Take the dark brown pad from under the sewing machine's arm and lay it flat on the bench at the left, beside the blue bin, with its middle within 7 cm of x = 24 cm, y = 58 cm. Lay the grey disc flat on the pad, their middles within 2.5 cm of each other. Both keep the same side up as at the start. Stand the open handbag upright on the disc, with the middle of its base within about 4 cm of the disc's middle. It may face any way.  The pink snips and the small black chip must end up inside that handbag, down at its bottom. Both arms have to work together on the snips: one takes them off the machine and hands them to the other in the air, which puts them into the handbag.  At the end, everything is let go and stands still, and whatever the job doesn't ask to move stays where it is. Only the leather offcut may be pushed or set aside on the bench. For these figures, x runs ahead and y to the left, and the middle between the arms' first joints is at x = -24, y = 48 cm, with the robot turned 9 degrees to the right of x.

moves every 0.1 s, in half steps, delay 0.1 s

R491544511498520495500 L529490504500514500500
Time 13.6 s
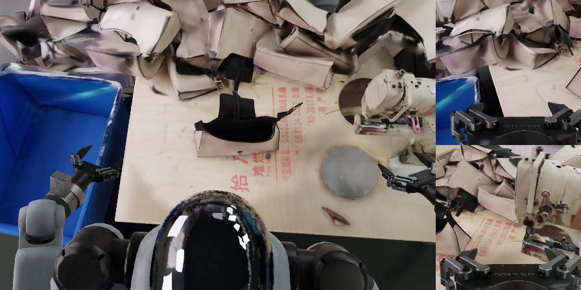C572 R619731320470558576594503535102e606696180 L424765336524560577595500470102e407719190

R481588524497540488500 L560480508499526502500
R449618526495546487500e471522485 L593468512498540504500
R443626532495552487500e500528509 L618458514499552502500e369472589
R439642530495556487495 L628460517499558502500e355464622
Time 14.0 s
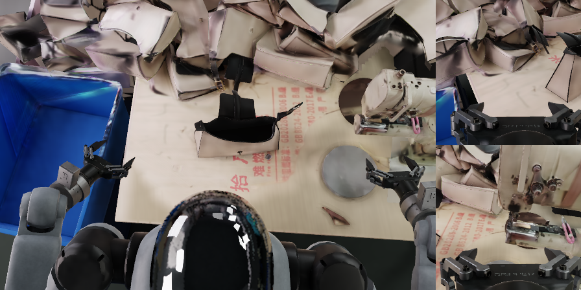C572 R618751325504561579600493501102e603703181 L441759338543561567584500445102e392717202

R434650537494560484495e545622592 L630474513498558506500
R428658541494566484495e536674638 L629488515498554504489
R427668542493570482500e491722671 L628498517498552504489e397436702
R426672540491570481500e432736680 L622512516498550504482e408380732
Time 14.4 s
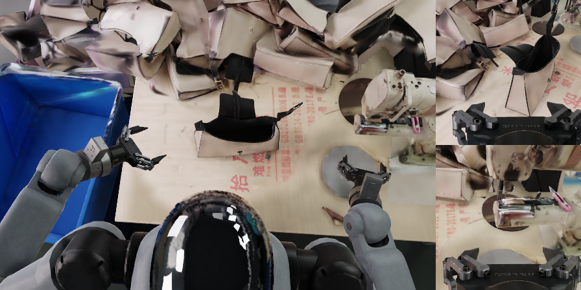C572 R613774331537561570592483465097e602724195 L470755340565562543554501416093e370711233

R418666543491566481500e377726678 L614524515498548506488
R423608541494538489500e402648625 L607536516497544507481
R440544533497506501500e458552556 L629536519498550506486e579656659
R497500507 L655534524498558504480e609656685
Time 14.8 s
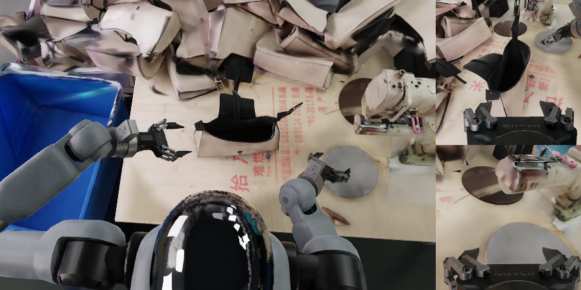C572 R603795337561559553577474442097e591750215 L488760342573564523530501405072e367709269

L664534524498562506486e627618699
L632528523498548506484e614564665
L588524523498530504491
L535518515499514502495
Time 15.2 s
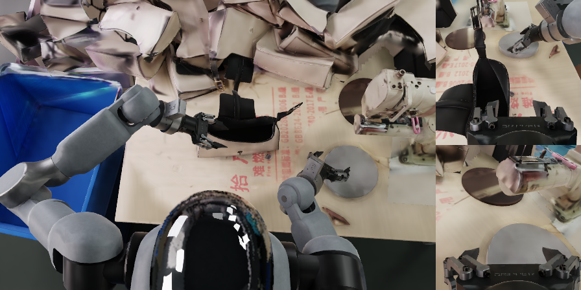C572 R603795337561559553577474441097e590751215 L515766344575566496495500400052e385727295

L509506508
L496502505
hold
hold
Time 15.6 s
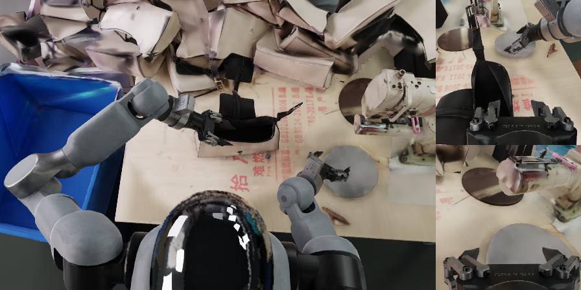C572 R603795337561559553577474441097e591751216 L517766345575566495493500400051e389729299

R519518512 L508522501500498500495
R536534527 L519546502499496502495
R554540532 L526562496497496501491
R555542533 L527564499498496499493
R556534511501504498500 L524564500500496500491
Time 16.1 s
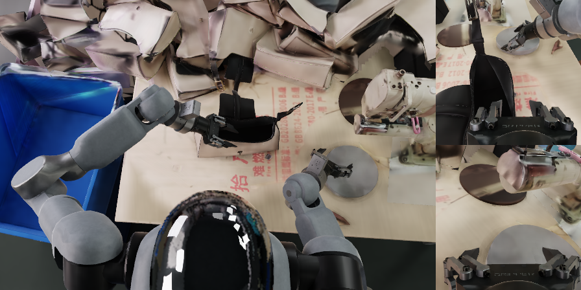C572 R610803343560559554577474442097e593751219 L521776346575566497496500400042e392732299

R559524491501506498500 L522560499499496502494
R555512463501508498500e527474477 L512536497497498501461e507504503
R553504444499510497500e525468463 L503516499498500499463e498494506
R555502434497510497500 L498504504502500501477
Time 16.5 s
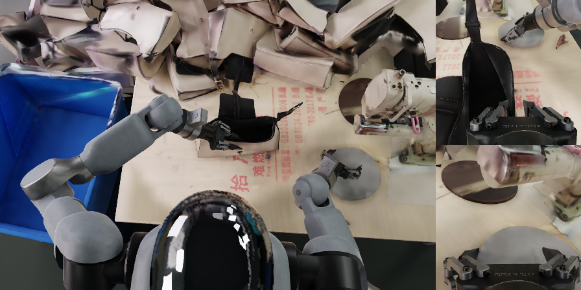C572 R620806338563558551574474438097e597748217 L525784345575566497497500400008e394735298

R552500435499510497500 L499502502500500500494
R550498435501510498500 L497502501500500500493
R547500433501512498500 L497502501500498500493
R547500433499512497500 L495478496
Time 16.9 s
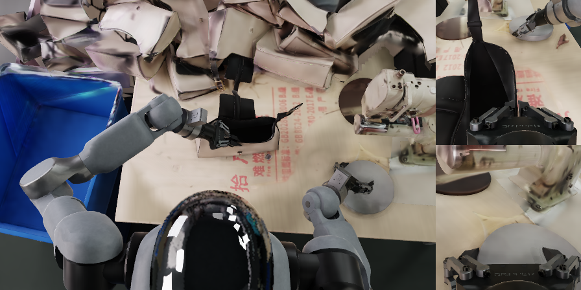C572 R629806326567557547569475432097e599742208 L525784345575566498497500400008e393734299

R547500433499510497500 L493456491e481476509
R545498432499510497500e488474453 L485442480503502499493e470466504
R544498430499512497500e482476455 L476442474503504499493
R540500428501512498500 L448464453501508498493
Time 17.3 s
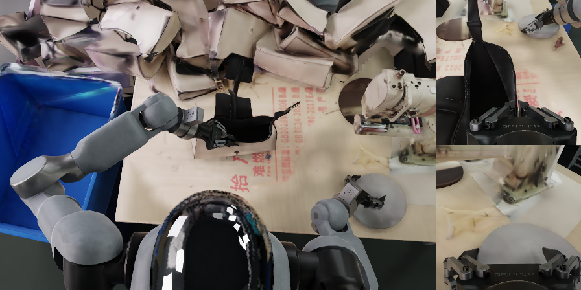C572 R637806314571556542563474427097e598736200 L520777342574567497498499400008e387728297

R539500430501512498500 L429478443503510497493
R537500431499512497500 L416492433501508498493
R536500433499512497500 L419490430501510498493
R504490476500502496500 L417492431501510498493
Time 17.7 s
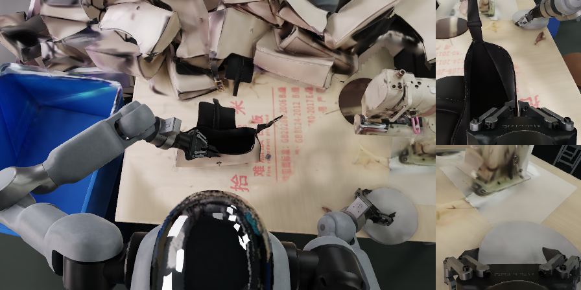C572 R644806301575555537557473422097e596732194 L502775330574567493491499400008e374717286

R473480517503492493500 L417490431501508498493
R442480553507486494500 L417492431500508500493
R429484567509486495500e480534520 L418492432501510498493
R416492588514484497500e471550531 L418494434501510498493
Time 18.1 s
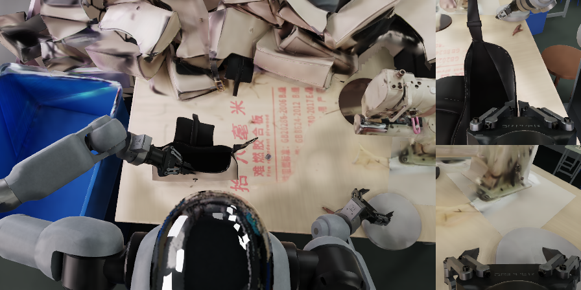C572 R636802308575549544561472426097e594734195 L483775316574567489485500401008e363698273

R406500596518484499500 L415496435500508500493
R404504600518484499500 L416496433498508499493
R403506602516484498500 L417498431498508499493
R415506609516486498495 L416498433498508499493
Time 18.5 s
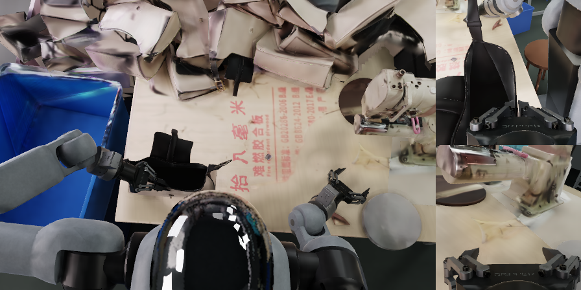C572 R617801328570541558569479431097e588745204 L464775303573567485479500402008e359673266

R426506616515486500495e459558569 L417498431498508499493
R454506622514488502495e464552574 L416500437500508500493e523398503
R475510618512490503500 L417502440500508500493e525410509
R500508620511492500500 L452500466
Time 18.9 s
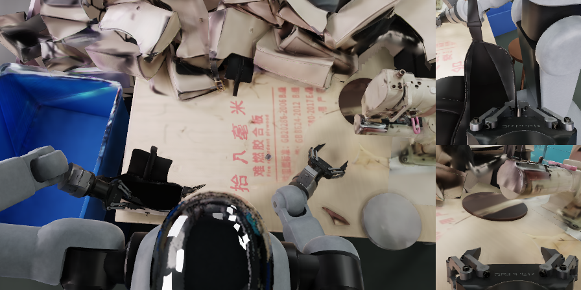C572 R606803352564535568575487436092e583756219 L447774289572566480472500404008e361655264

R511508620508494501500 L486500492
R518508619508496501500 L504496502
R517508621508494501500 L506498502
R514510602506494502500 L506498501
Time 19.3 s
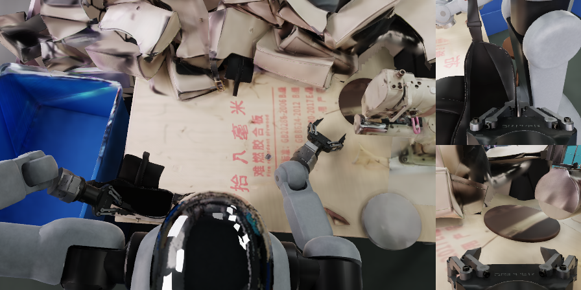C572 R608804377560531573579492439091e582761237 L444775288571567479472500404008e363650264

R515508585504496502500 L504498502
R509506545
R503504512 Le498504490
R498504499 Le498504490
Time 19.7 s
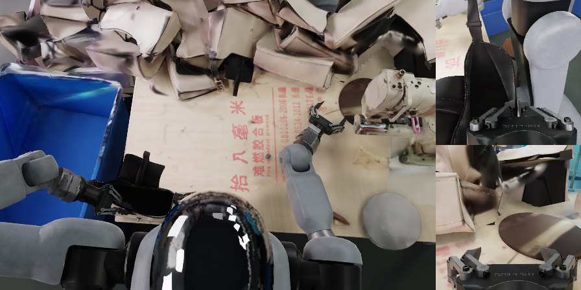C572 R610805388559530575580493440091e582762247 L445774288572566479472500404008e363651264

hold
hold
hold
hold
R520502515500498500500
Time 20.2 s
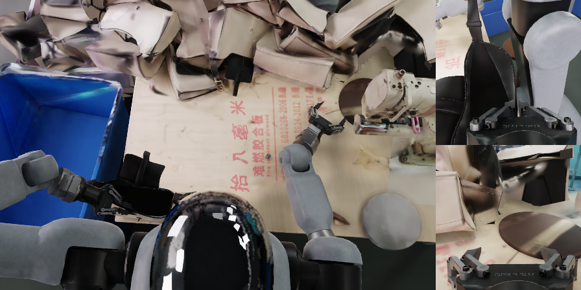C572 R610805388559530575580493440091e582761248 L445774288572566480473500404008e362651264

R538504532501494498500
R559498541500494496500
R563498541498494495500
R562498542498494495500
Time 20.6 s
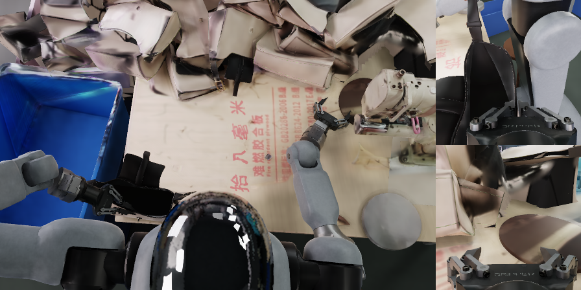C572 R617806395555530578583492445091e586760252 L445774288572566479473500404008e362651263

R563500541498494495500
R556502537
R547504533499498497500
R535506535
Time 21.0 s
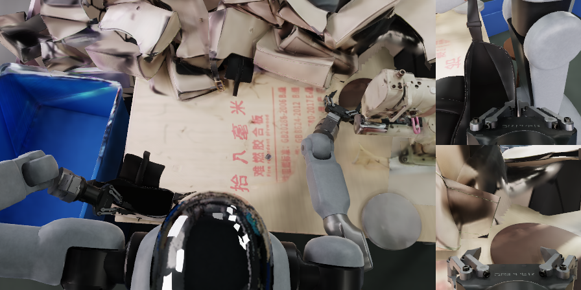C572 R626808403552530580585490448091e590758259 L445774288572566479473500404008e362651263

R534506532
R520510520
R508514506
R509510495
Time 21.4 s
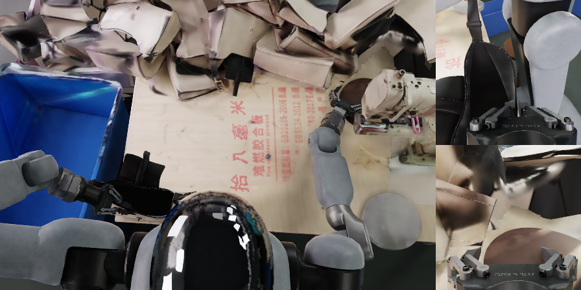C572 R631809407552529580585490448091e591757264 L445774288572566479473500404008e362651263

R516504489
R519504478497504501500
R519504467497508501500
R516504463498508499500
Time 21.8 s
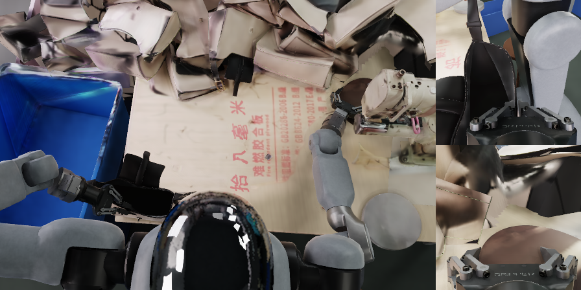C572 R632809405553530579584490447091e591757263 L445774288572566479473500404008e362651263

R519504460498508499500
R520500485497516501500
R520498509497524501500e460510542
R520498524497528501500e448506569
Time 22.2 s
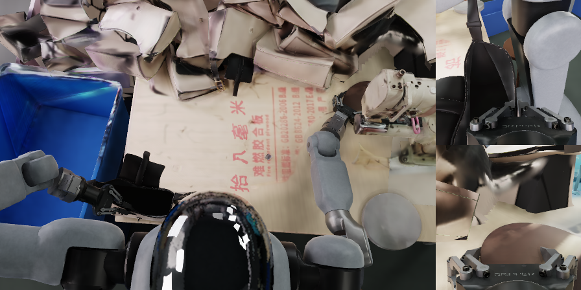C572 R635809402562530573578490438091e587758264 L445774288572566479473500404008e362651263

R525500524498532504500
R528500516499530502500
R524500510500526500500
R520506500500516500500
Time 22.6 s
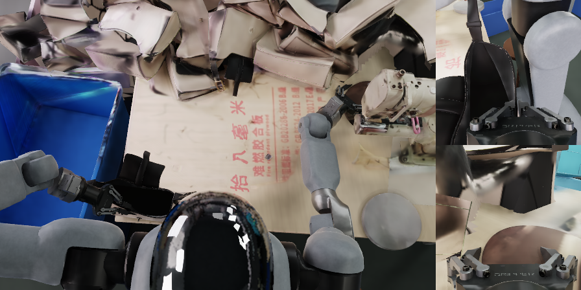C572 R639809406575531558564490424091e580758277 L445774288572566479473500404008e362651263

R515506496499508502500
R517504486e519496497
R514504482e523498488
R514502469
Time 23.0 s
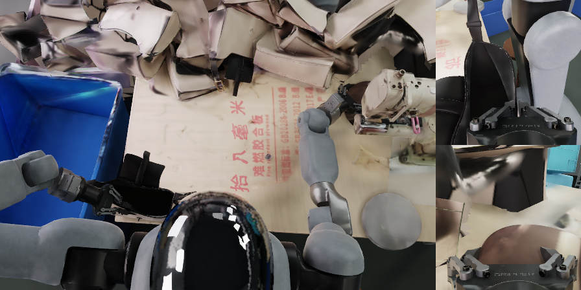C572 R640809405576532556562491422091e580757279 L445774288572566479473500404008e362651263

R511502455
R509502449
R510502452
R486496457500500496500
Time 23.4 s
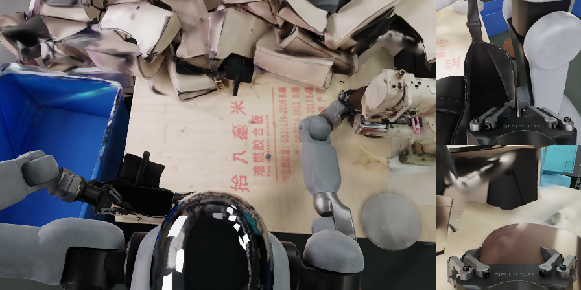C572 R640809398576532557562491422091e582759271 L445774288572566479473500404008e362651263

R462488462502498494500
R434490445505490498500
R421492426507484503500e516508387
R443498396507474505500e543492346
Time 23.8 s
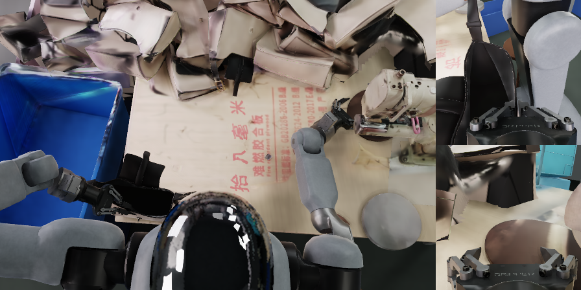C572 R629808386573530562566493425091e584759254 L445774288572566479473500404008e362651263

R466492383508468506500
R523490377508464508500
R561486389507460509500
R602478416502468505500
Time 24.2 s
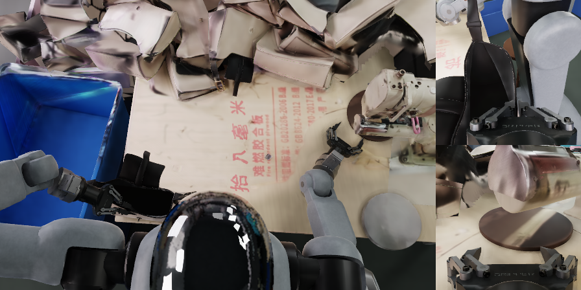C572 R630808363551530581584503446091e597750226 L445774288572566479473500404008e362651263

R604480443499472506500e574412434
R597478468501476507500e553434464
R597488472499484506500
R558492486499492502500
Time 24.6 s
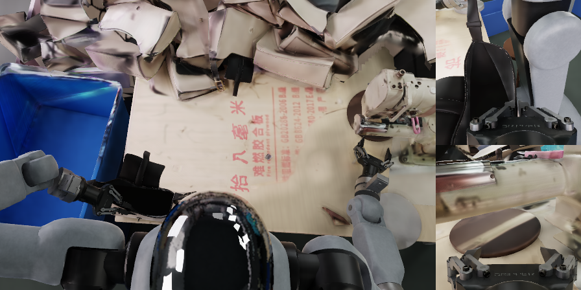C572 R647805355533533589592510462091e611736214 L445774288572566479473500404008e362651263

R527494494
hold
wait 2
R516502522503500499500
R530506546507502499500
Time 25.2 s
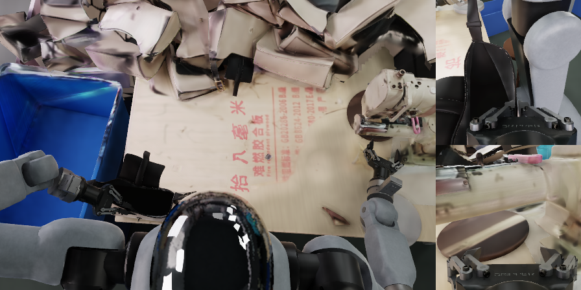C572 R651805355532532589592509463091e613735216 L445774288572566479473500404008e362651263

R540508563509502500500
R537514566506502501500
R536510564
R526508560
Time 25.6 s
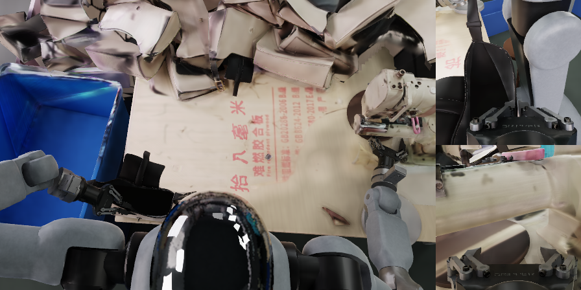C572 R659806368533528590592511462091e612741227 L445774288572566479473500404008e362651263

R523510558
R521510557
R521508553
R518506549e488518554
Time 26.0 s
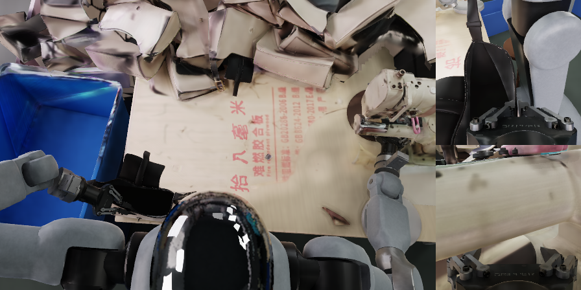C572 R663808380533528590592511462091e611744238 L445774288572566479473500404008e362651263

R509510530e486516533
R502512512
R495508502
R487504505
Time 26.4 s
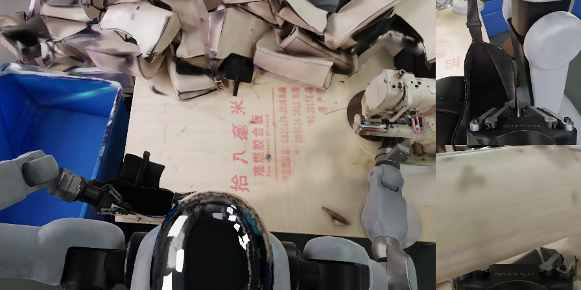C572 R664809384534527590592511462091e610746242 L445774288572566479473500404008e362651263

R470504494
R456504481
R448504473
R446502474
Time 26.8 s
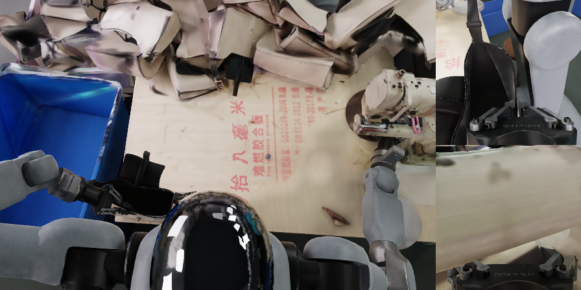C572 R659809380535528590592510461091e609746239 L445774288572566479473500404008e362651263

R463506486
R481510498
R490510502
R491510500
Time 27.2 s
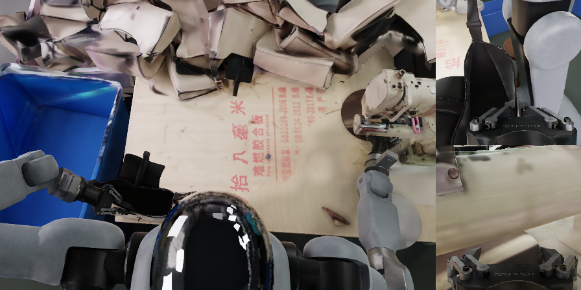C572 R655809379534527590592511462091e608747236 L445774288572566479473500404008e362651263

R489510500
R489508500
R489508500
R489510500
R491508500
R491508500
R491508500
R491508500
R492508499
R492508499
R494506499
R494506499
R494508499
R494508499
R494506499
R494506498
R494508498
R504500491
R513494486
R530496502500482500500
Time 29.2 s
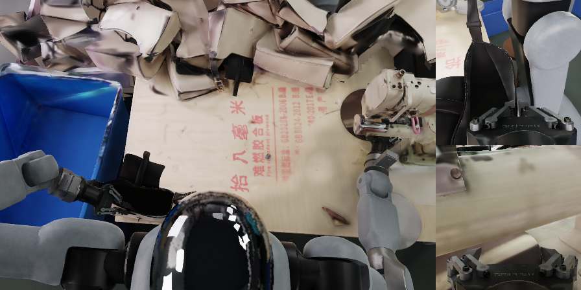C572 R654809378533527590592512463091e610746237 L445774288572566479473500404008e362651263

R545496522501466498500
R548500530499464497500
R539498535497466497500
R525498533499470497500
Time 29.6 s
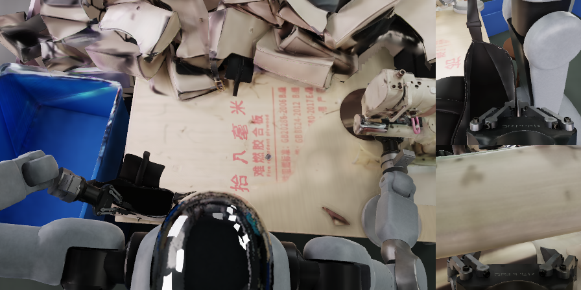C572 R657808384505527596599513492091e615742246 L445774288572566479473500404008e362651263

R518498528499476497500
R510498517499484497500
R503498512499490497500
R498502504
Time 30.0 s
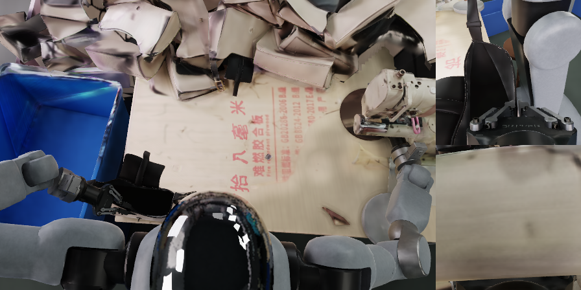C572 R657809389490528596599512507091e616740257 L445774288572566479473500404008e362651263

R497506501
R492504499
R488502497
R488502488
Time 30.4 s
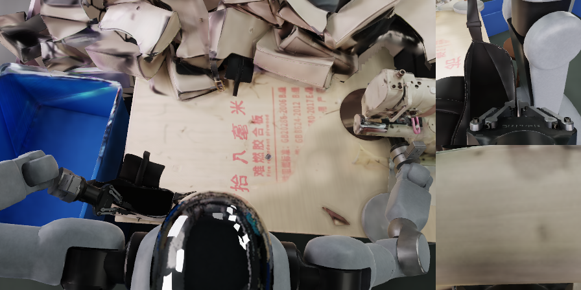C572 R655809389490527596599511507091e616740257 L445774288572566479473500404008e362651263

R493502482
R494502480
R496502479
R500502485
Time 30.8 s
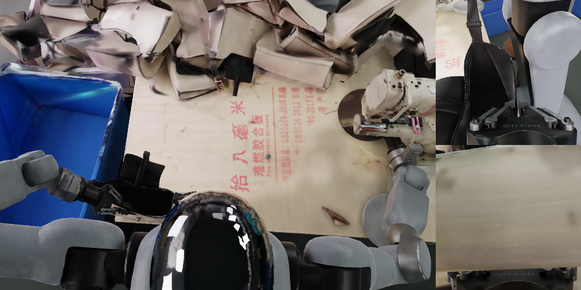C572 R653809387490527596599512507091e617740253 L445774288572566479473500404008e362651263

R504502491
R507502494
R507502494
R507502494
R507502494
R506502496
R506502496
R505502498
R505502498
R503502497
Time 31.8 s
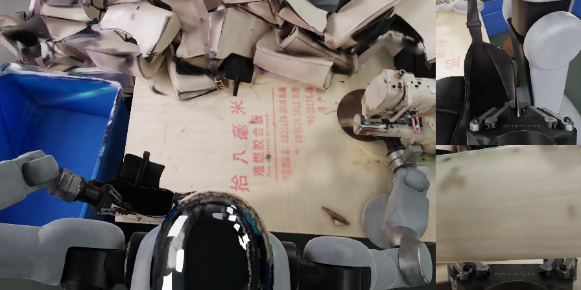C572 R653809386490527596599511507091e617740252 L445774288572566479473500404008e362651263

R503502497
R503502499
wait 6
R512498498
R521494496
R522496510501492498500
R517496527501484498500
R505496528502486501500
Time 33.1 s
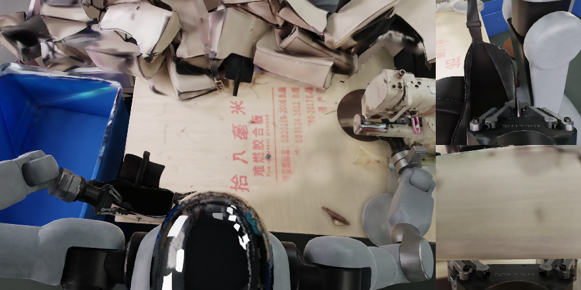C572 R655809386484528595598510514091e617739257 L445774288572566479473500404008e362651263

R493496521502490501500
R486500511
R482504507
R476502505
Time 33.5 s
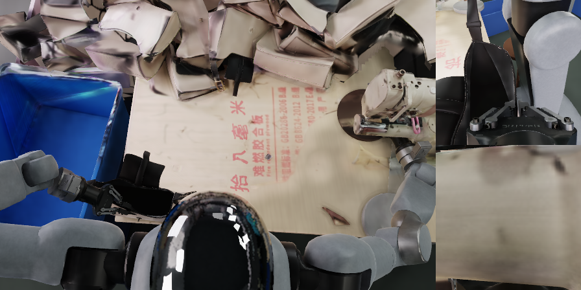C572 R655809388481528594598510517091e617738263 L445774288572566479473500404008e362651263

R471500502
R455500498
R443502495
R426502494
